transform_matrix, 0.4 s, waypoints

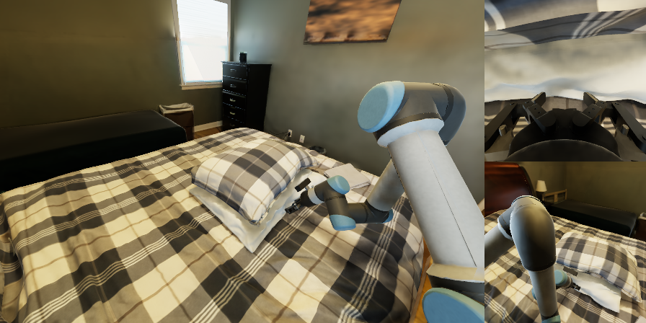R 594 -147 5, 57 6 -82, 9 -100 0, 85. Camera 261 488 644, 65 -57 -51, -64 -77 5
matrix: 0.816 0.093 0.570 0.594 0.075 -0.996 0.055 -0.147 0.573 -0.002 -0.819 0.005; gripper: 0.085

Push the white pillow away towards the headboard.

matrix: 0.817 0.069 0.572 0.624 0.055 -0.998 0.042 -0.137 0.573 -0.002 -0.819 0.005
